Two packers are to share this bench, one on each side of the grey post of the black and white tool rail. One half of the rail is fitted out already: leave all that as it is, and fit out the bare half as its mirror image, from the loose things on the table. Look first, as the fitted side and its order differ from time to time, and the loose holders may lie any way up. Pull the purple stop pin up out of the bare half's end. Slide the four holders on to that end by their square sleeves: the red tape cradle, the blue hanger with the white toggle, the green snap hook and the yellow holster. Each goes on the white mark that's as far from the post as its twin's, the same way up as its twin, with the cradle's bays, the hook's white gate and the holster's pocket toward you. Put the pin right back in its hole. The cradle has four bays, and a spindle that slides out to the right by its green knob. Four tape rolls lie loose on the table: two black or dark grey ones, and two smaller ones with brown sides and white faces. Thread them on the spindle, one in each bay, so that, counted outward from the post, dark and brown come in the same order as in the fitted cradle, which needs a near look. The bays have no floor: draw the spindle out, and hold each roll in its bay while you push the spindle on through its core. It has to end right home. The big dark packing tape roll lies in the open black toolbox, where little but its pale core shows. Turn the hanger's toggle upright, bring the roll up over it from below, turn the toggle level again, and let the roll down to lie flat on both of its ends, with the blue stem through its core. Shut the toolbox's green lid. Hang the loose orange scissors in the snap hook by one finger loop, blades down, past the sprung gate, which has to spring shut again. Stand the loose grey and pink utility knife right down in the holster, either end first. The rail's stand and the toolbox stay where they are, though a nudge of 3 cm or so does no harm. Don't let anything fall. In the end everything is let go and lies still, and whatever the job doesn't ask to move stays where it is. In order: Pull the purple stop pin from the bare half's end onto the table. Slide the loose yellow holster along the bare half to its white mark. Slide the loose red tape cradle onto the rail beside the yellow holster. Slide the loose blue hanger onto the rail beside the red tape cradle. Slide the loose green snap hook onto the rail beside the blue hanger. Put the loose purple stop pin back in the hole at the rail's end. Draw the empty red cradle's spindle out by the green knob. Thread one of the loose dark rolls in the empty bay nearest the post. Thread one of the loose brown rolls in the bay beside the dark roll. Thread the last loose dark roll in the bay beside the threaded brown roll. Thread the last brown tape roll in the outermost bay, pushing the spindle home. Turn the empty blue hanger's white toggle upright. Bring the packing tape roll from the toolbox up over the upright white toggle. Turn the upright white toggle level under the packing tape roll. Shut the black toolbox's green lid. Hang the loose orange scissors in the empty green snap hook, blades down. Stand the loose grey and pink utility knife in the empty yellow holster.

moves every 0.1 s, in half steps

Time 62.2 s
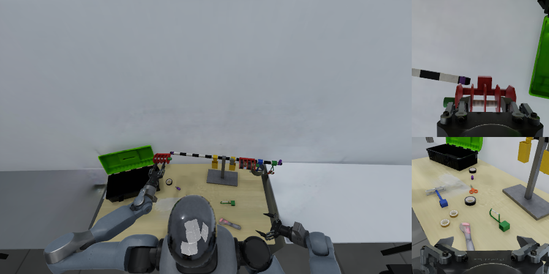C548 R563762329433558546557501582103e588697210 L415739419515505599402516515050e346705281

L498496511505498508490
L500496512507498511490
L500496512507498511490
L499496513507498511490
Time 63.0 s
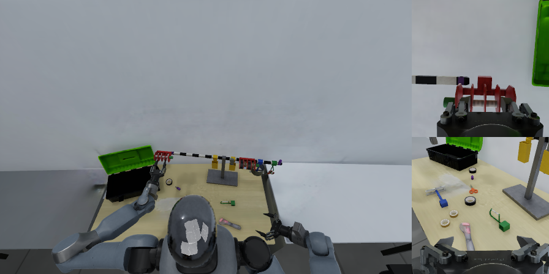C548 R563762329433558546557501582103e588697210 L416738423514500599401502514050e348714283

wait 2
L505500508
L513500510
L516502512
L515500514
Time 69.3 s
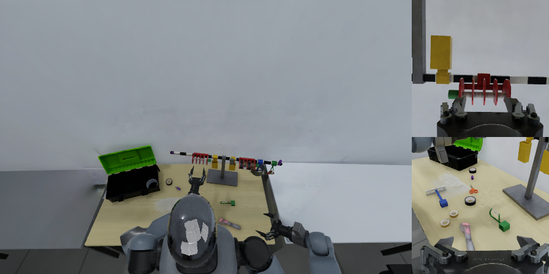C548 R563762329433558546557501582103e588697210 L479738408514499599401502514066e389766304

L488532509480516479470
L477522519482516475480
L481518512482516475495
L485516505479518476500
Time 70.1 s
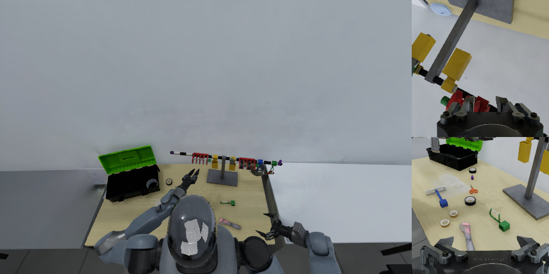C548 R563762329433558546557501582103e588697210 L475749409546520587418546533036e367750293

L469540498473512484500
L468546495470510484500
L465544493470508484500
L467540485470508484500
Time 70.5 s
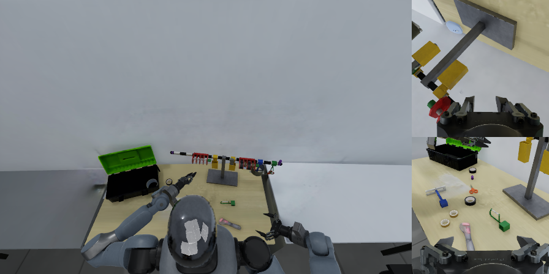C548 R563762329433558546557501582103e588697210 L470757406557532576428564527036e360741289

L464540483469506486500
L465536477467506485500
L463534473467504485500
L462530470466502487500
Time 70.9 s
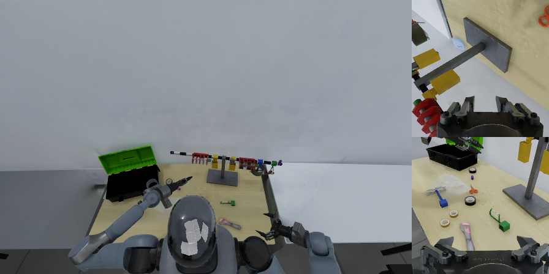C548 R563762329433558546557501582103e588697210 L464764400564542564438577512036e354730284

L464530467466500487500
L464524467466498487500
L463526461465498488500
L463522461467496489500
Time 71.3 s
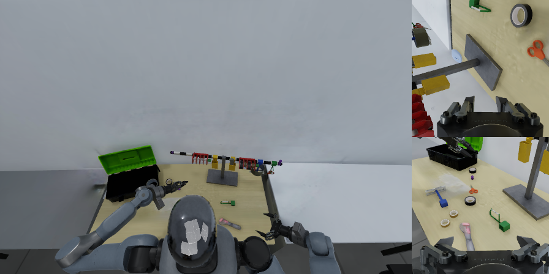C548 R563762329433558546557501582103e588697210 L457768391569550553447584490036e349718281

L463520461464494490500e484442484
L464518460466492491500e486436489
L463516461467488492500
L465518461465486493500
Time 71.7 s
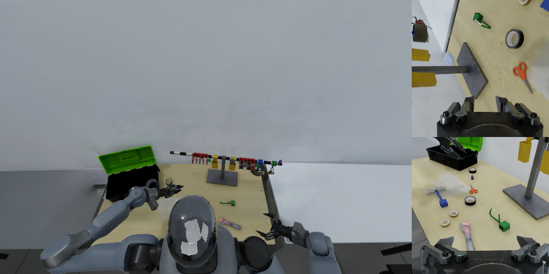C548 R563762329433558546557501582103e588697210 L450771383570557544455582465036e346701280

L468516460465488496500
L470516461467486497500
L471516462466484498500
L475518460465482500500
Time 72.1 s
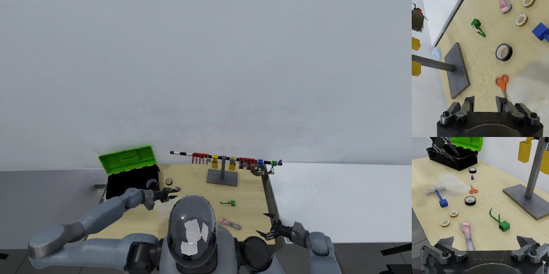C548 R563762329433558546557501582103e588697210 L444773375567565537464571440036e347680283

L476516462468482502500
L480518463470482503500
L485520463469480505500
L493522461470480508500
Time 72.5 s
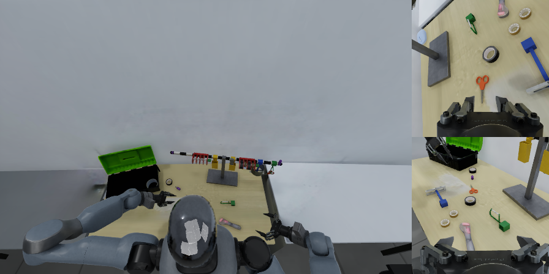C548 R563762329433558546557501582103e588697210 L440777367559574530473554420036e349670285

L497524461472480509500
L506528455471482510500
L511532451470484515500
L523534446470484515500
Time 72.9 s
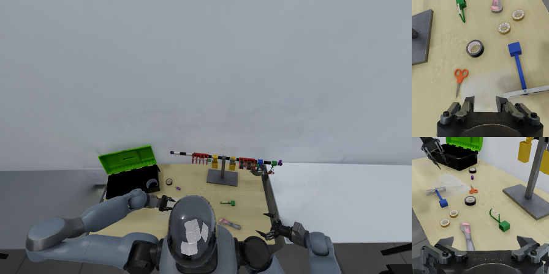C548 R563762329433558546557501582103e588697210 L440782360549584523481535408036e349672287

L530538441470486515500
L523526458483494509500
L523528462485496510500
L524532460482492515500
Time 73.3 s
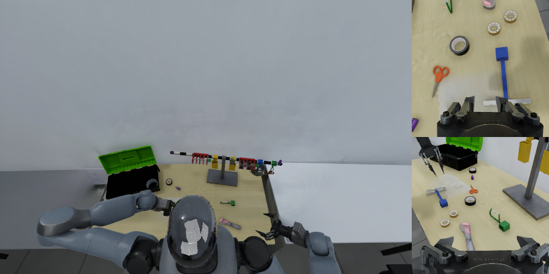C548 R563762329433558546557501582103e588697210 L445789350538592512488517402036e351671300

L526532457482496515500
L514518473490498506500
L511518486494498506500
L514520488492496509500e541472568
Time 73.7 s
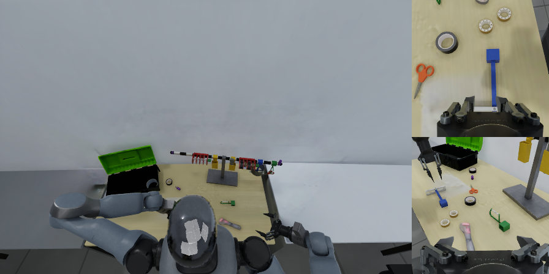C548 R563762329433558546557501582103e588697210 L449794345531595505490509401036e356668314

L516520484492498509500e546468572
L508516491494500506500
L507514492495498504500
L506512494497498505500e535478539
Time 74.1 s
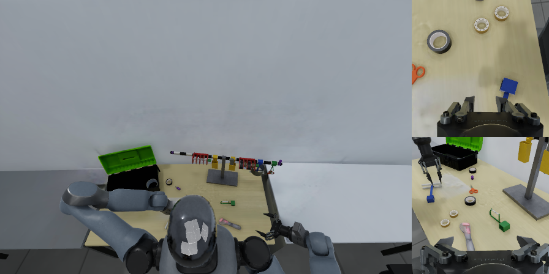C548 R563762329433558546557501582103e588697210 L451796343527596502491505401036e362665323

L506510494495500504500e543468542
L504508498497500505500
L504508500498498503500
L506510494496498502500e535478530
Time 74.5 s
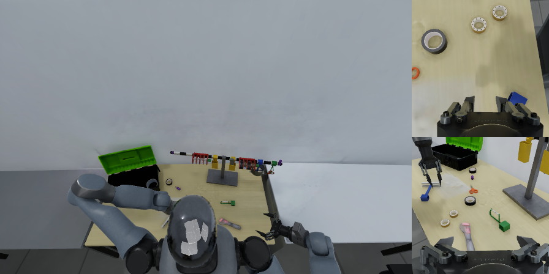C548 R563762329433558546557501582103e588697210 L452798341525597499492501400036e369661331

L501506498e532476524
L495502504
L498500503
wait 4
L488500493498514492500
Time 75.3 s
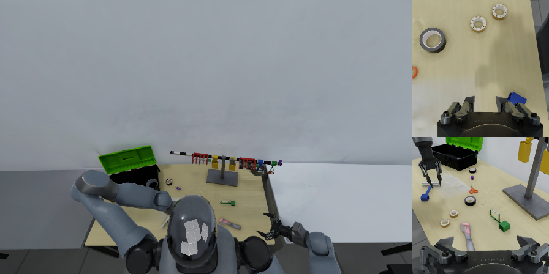C548 R563762329433558546557501582103e588697210 L452799341524597499492501400036e373658333

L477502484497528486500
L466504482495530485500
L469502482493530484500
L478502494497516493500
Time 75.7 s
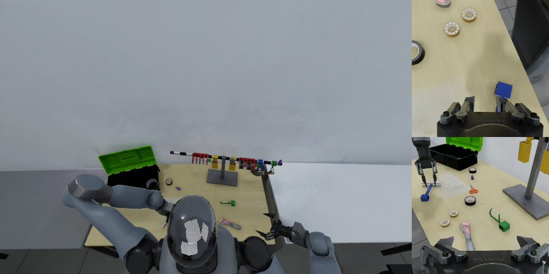C548 R563762329433558546557501582103e588697210 L447799336534593488468499405036e369656327

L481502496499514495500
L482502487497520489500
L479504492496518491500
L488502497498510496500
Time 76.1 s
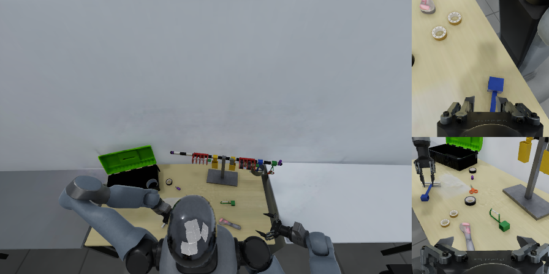C548 R563762329433558546557501582103e588697210 L444799334538591482457500410036e368657325

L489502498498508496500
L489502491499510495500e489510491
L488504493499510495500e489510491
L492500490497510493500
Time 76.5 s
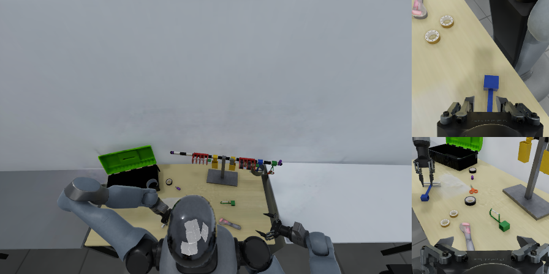C548 R563762329433558546557501582103e588697210 L442799333540589477449501414036e366658324

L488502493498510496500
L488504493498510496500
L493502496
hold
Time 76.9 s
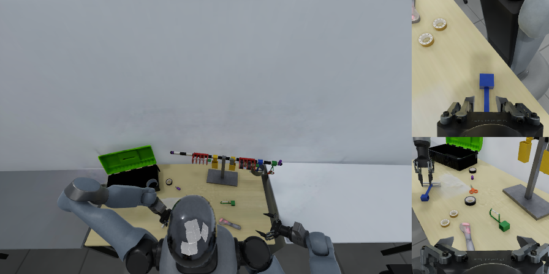C548 R563762329433558546557501582103e588697210 L440799332541588474445501417036e366659325

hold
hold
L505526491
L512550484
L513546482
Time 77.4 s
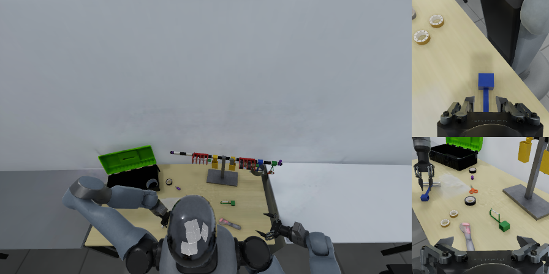C548 R563762329433558546557501582103e588697210 L442805330541588474445501417036e367663328

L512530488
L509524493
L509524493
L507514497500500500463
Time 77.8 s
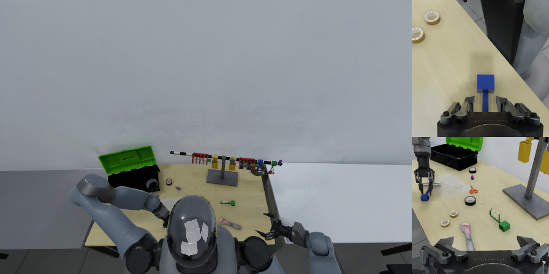C548 R563762329433558546557501582103e588697210 L444810329541587474445501417030e368666332

L503504499500500500463
L499502502500500500476
L500502500500500500491
L500502500500500500491
L500502500500500500491
L500478500
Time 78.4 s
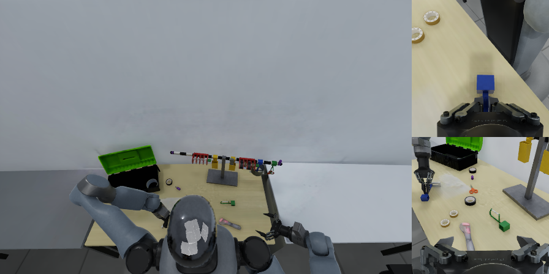C548 R563762329433558546557501582103e588697210 L444809329541587474445501417010e368666332

L500456500
L503444502e478472454
L504444500e478476452
L504468500
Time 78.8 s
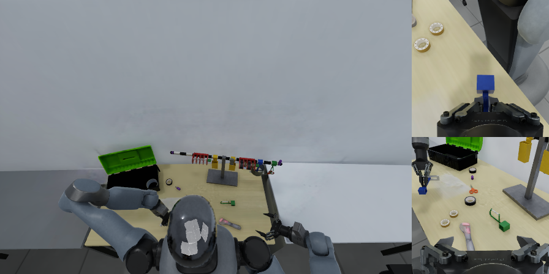C548 R563762329433558546557501582103e588697210 L444800329541587474445501417010e365661324

L503490499
hold
hold
hold
L516474535508490491491
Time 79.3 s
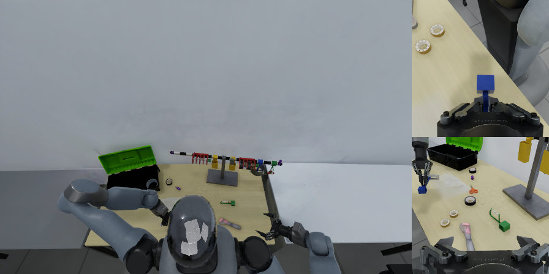C548 R563762329433558546557501582103e588697210 L445798330543587475446502416010e363661322

L531448570514480480491
L528440586517476475491
L519442588517474475491
L508442588514474476491e457540421
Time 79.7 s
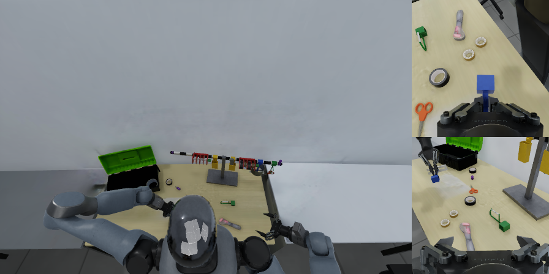C548 R563762329433558546557501582103e588697210 L450786346560580493463520409010e356664308

L499442588514474476491e458550422
L492446588516474477491
L485448584516474477491
L479450583514474476491
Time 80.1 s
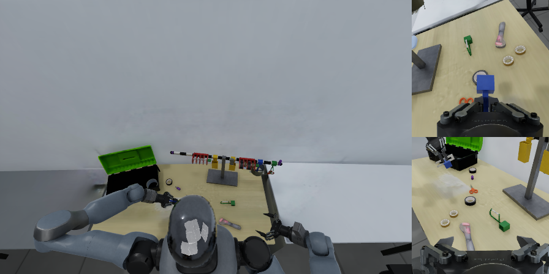C548 R563762329433558546557501582103e588697210 L449775363572568513486534407010e349674293

L472452581514474476491
L468458574513474478491e485564440
L470462566512476479491e494532464
L479470548509484485491
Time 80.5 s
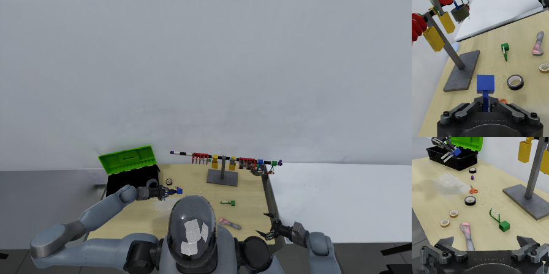C548 R563762329433558546557501582103e588697210 L444767377578554532507542410010e346683284

L472476546509482485491
L466474554510478480491
L469484540507484488491
L468482542508482486491
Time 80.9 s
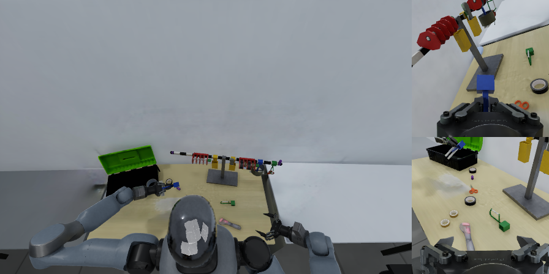C548 R563762329433558546557501582103e588697210 L439762387579542545524546415010e347682283

L464476553510478480491
L471488536505486487491
L470488538508484486491
L462480552512476479491
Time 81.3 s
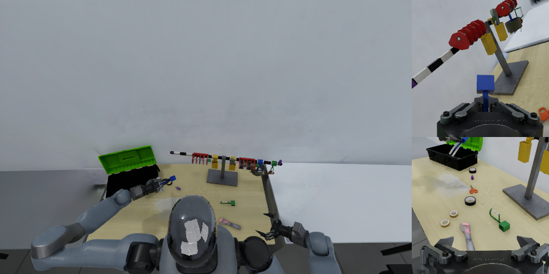C548 R563762329433558546557501582103e588697210 L432758396576528558542547422010e346687282

L456486555513474475491
L456488555513474475491
L458492554511474474491
L462494552511476474491
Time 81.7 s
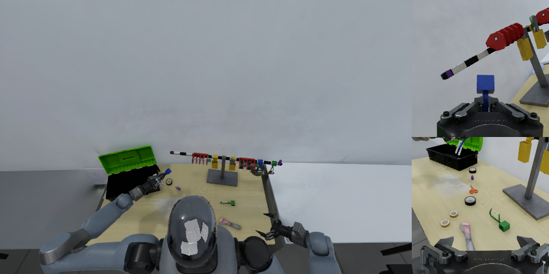C548 R563762329433558546557501582103e588697210 L425755407568509573564543436010e346702279

L464492553513476475491
L464490556515474474491
L470490554515476474491
L474494552514476473491
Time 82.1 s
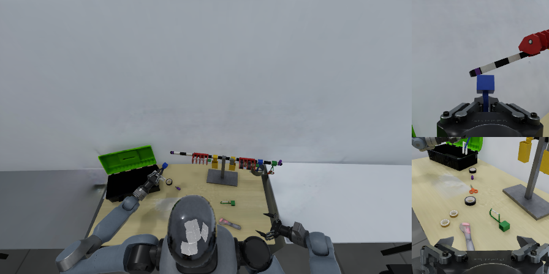C548 R563762329433558546557501582103e588697210 L419753418554489584581534453010e352725277

L478494552514476473491e561630492
L486496550514478473491e574634497
L487492553515478471491
L491490555516478473491
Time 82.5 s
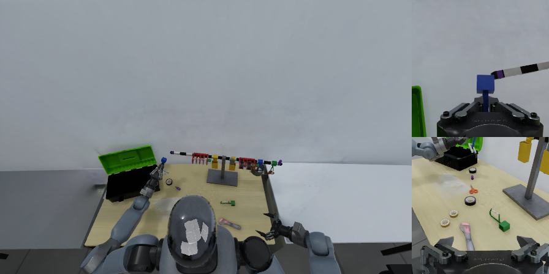C548 R563762329433558546557501582103e588697210 L417752428538473588592522467010e364747277

L501488549517482475491
L507490544513484478491e591586527
L503490534511488481491e584570520
L502492524509490485491
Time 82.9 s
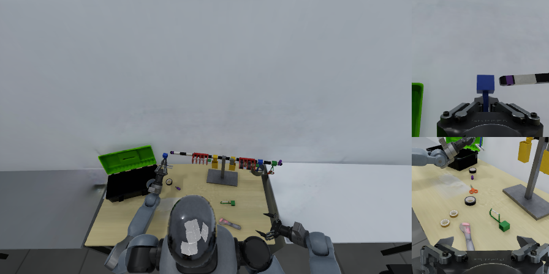C548 R563762329433558546557501582103e588697210 L419749437521458588598508480010e382765283

L499490521508492491491
L504490516505494491491
L502494513504496493491e549528508
L506496510504498493491e554530504
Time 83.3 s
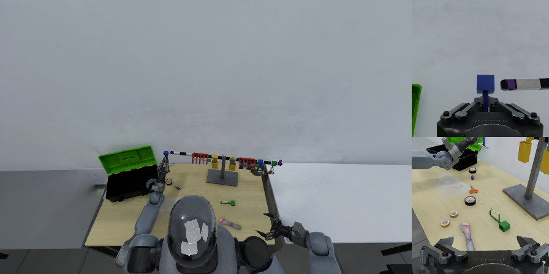C548 R563762329433558546557501582103e588697210 L421747440516453587599503484010e391770286

L497498510503494495491
L498498511503494495491
L501494510504496493491
L502496508e536516505
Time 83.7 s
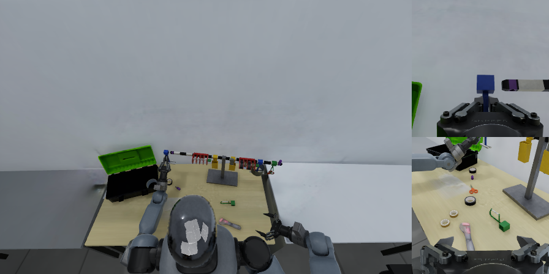C548 R563762329433558546557501582103e588697210 L422746442512450586599500486010e397773288

L500498504e528512500
L493502500
L494504499
L497504498
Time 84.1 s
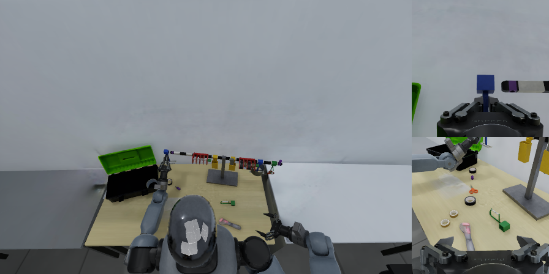C548 R563762329433558546557501582103e588697210 L421746442511450586599499487010e400774288

L496504500
L497502501
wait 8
L507502500
L516504500
L524504498
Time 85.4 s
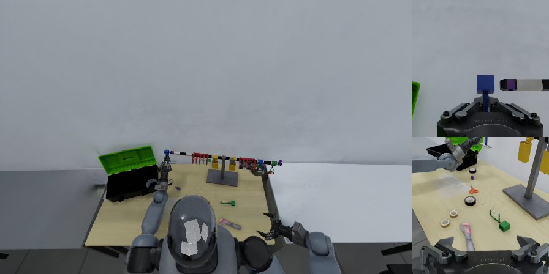C548 R563762329433558546557501582103e588697210 L423747442511450586599500487010e401775288

L525500496e537514496
L524498495e539514493
L517498494
L514498497
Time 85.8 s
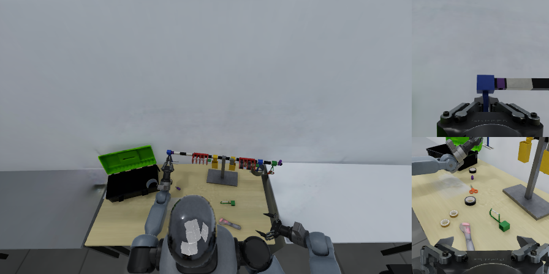C548 R563762329433558546557501582103e588697210 L427747442511450586599500487010e406777287

L510498499
L511500497
L515500498
L521500496
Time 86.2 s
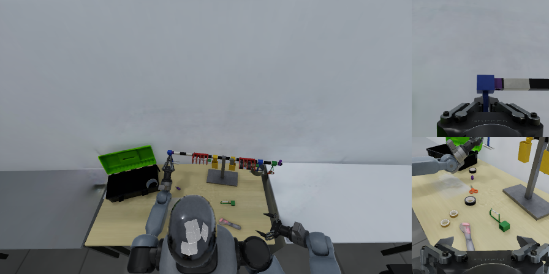C548 R563762329433558546557501582103e588697210 L428747442511450586599500487010e407777287

L518500497
L511500497
L505500499
L505500499
L505500499
L505500499
L505500499
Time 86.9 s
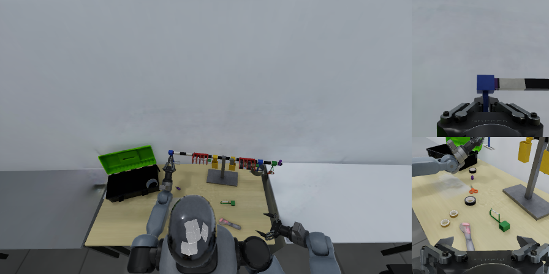C548 R563762329433558546557501582103e588697210 L430747442511450586599499487010e408777287

hold
hold
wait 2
L513500498
L528500496
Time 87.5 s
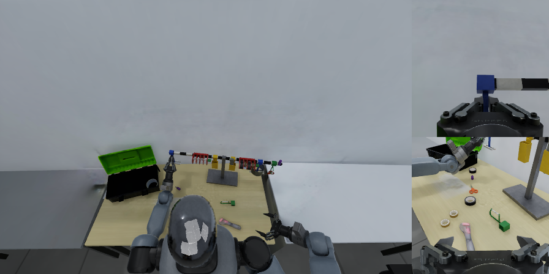C548 R563762329433558546557501582103e588697210 L432747441511450586599500487010e409778286

L548498494
L559498491
L564500490
L563500491
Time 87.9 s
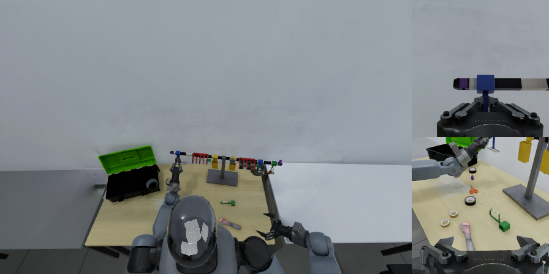C548 R563762329433558546557501582103e588697210 L444747439511450586599500487010e415779286

L562498490
L557500490e500500507
L536500494e481496512
L534498497
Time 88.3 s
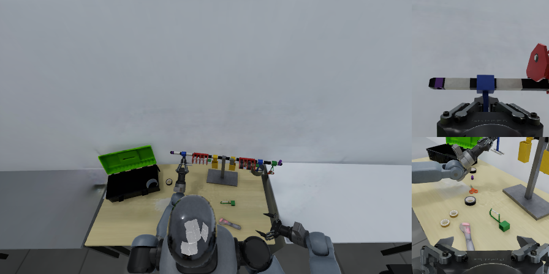C548 R563762329433558546557501582103e588697210 L454747438511450586599499487010e416779286

L532498498
L530498497
L520498498e482496515
L517500499e471494518
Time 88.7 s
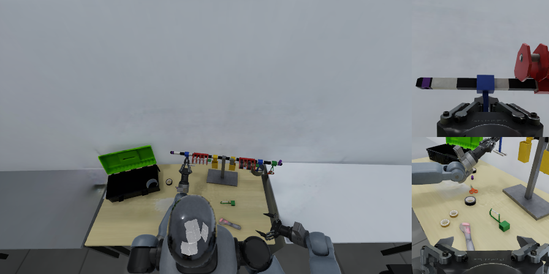C548 R563762329433558546557501582103e588697210 L459747437511450586599499487010e416779287

L512498500
L512498500
L509498501
L512500500e484494516
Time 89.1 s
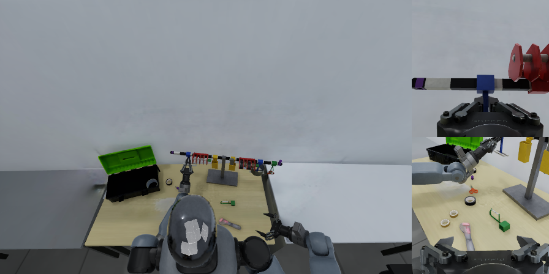C548 R563762329433558546557501582103e588697210 L462747437511450586599499487010e415779288

L512500500e478494517
L512498500
L506500501501502498527
L501500503501500498527
